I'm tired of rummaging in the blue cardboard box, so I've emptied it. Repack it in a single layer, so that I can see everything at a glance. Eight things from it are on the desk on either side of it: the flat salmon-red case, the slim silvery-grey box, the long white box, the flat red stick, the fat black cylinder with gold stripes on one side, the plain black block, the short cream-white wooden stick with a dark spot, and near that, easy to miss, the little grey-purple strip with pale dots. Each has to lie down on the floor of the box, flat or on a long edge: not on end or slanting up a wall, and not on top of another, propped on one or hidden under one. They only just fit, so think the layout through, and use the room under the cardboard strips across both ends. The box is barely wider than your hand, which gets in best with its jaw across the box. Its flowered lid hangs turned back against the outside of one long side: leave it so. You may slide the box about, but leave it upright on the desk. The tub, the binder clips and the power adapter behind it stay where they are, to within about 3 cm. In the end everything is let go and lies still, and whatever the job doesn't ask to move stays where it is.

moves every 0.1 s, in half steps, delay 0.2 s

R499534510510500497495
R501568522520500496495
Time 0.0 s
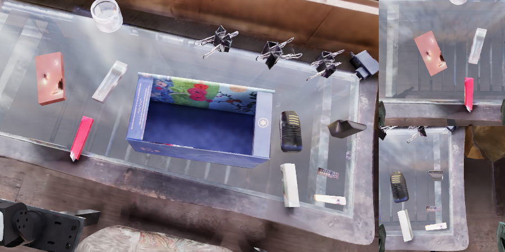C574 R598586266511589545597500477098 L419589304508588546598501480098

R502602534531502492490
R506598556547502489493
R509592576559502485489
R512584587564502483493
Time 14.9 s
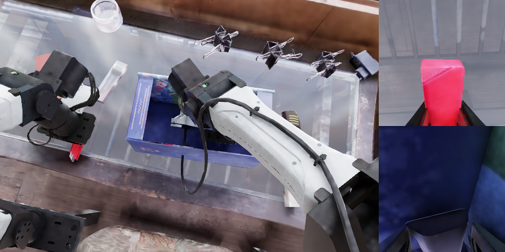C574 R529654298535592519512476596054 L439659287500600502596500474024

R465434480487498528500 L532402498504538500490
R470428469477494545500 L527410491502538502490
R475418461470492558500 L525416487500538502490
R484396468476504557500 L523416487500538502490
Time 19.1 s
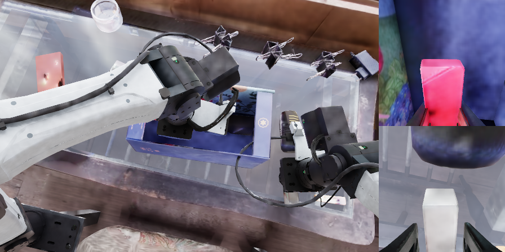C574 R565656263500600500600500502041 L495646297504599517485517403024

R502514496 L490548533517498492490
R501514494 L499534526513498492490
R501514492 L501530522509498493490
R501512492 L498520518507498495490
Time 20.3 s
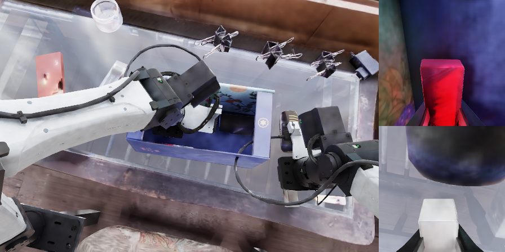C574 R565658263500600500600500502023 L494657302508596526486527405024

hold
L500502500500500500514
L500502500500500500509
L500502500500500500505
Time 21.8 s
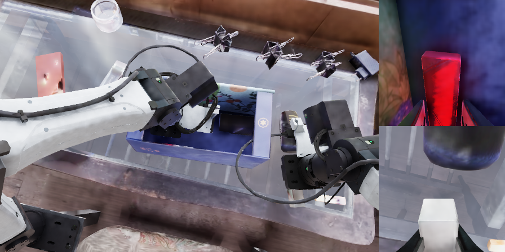C574 R564646265500600502599500511022 L492656302505597525486525404032

R483384490498442498493 L502384427444486506500
R481384490498440498493 L478386430451468510500
R475386495500438498493 L464380436461454510500
R464394502500434498490 L436392469473440507507
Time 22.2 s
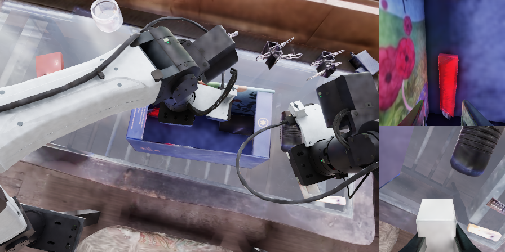C574 R561629269499600505594499535020 L499636300509599511490512401032

R453408509498432498490 L415408500482430502507
R434436526496428496490 L387448533485428506507
R420456539496426496490 L379462552488430503500
R405478551498426498490 L386468561494436499505
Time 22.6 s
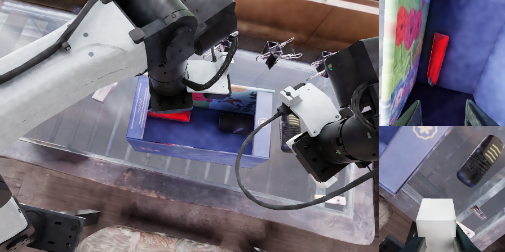C574 R554614274498600507578497563020 L489624301504600504520503402039

R398490560500428498490 L392472563496440496500
R394502558502430500490 L402494559497440494506
R390508555504430502490 L408512559499438494500
R400516538504436502490 L427548549499436494505
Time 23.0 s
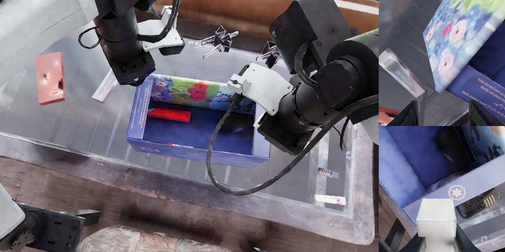C574 R537613285498600506551496586020 L469624314501600502552502415045

R410522526502440502490 L445574545501436494500
R429520514502452502490 L468582536503444494500
R443514513504462504490 L484580536507450493500
R465502508505476506490 L496564533507460493500
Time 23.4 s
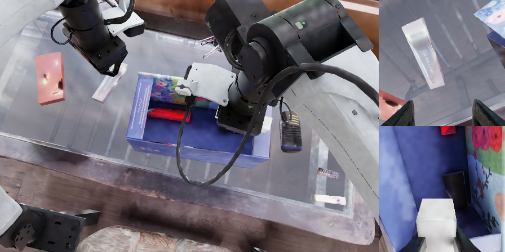C574 R522618291497600505524496597020 L456635320499600500576501435050

R477492509505484506490 L501552528507468493500
R485490508505490506490 L506528519505478493500
R487490506505494506490 L507510511503486494500
R489492505502494504490 L509500505501492494500
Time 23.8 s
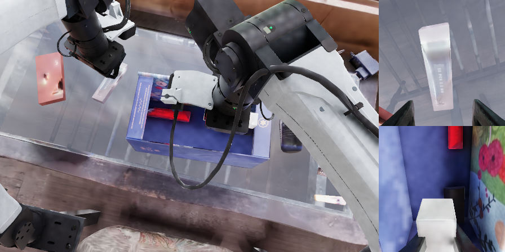C574 R519620291496600505516495599020 L454645324500600503585502448050

R488492503502496504490 L506500501500494496500
R490492501 L506500497498494496500
R492494499 L504500496498496496500
R496496498 L504500496
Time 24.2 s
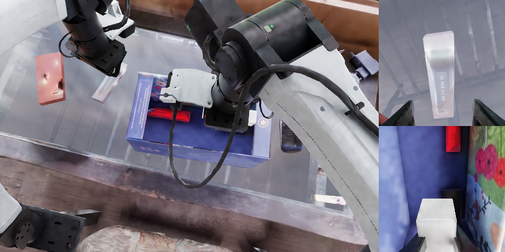C574 R518619292495600507515494599020 L454645324500600504586502450050

L502500496
hold
hold
hold
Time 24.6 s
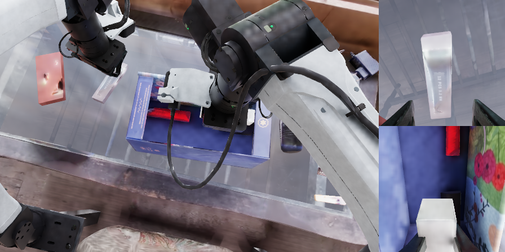C574 R517618292494600507514494599020 L455645324502600503587500451050

hold
R503536490488500499490 L496528502500498502500
R504570481475498497490 L492556503500496502500
R515600470463498496490 L493574505
R522614463459498495490 L497578510
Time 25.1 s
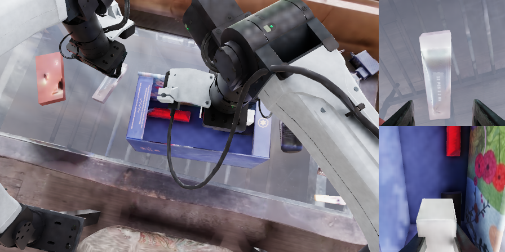C574 R517623290495600501513499599020 L454650323501600502588500452050

R535604458461500496490 L502560516
R542590459464500500490 L504542518508500499500
R540580465472500501490 L506520517508500499500
R535580472476500501490 L504508514506500499500
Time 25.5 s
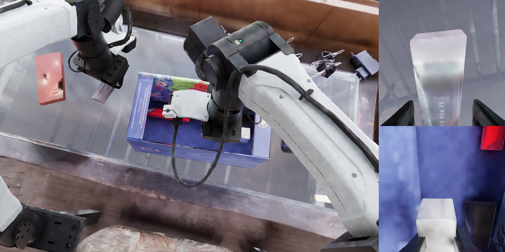C574 R521638285498599483513517598020 L453659323501600501588500452050

R528580481484500502490 L501504510
R521578488492500501490 L501504506
R515564494 L500504504
R508552497 L498504502
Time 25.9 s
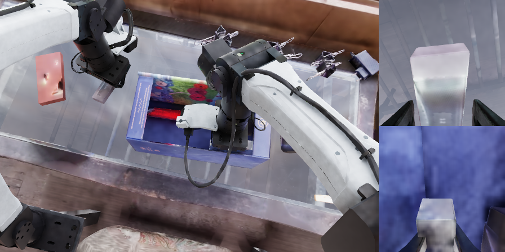C574 R525650282498597474513526596020 L454660324502600503588500452050

R506534499
R508522497
R509514493 L498500500500500500468
R511512491494500499490 L500500500500500500468
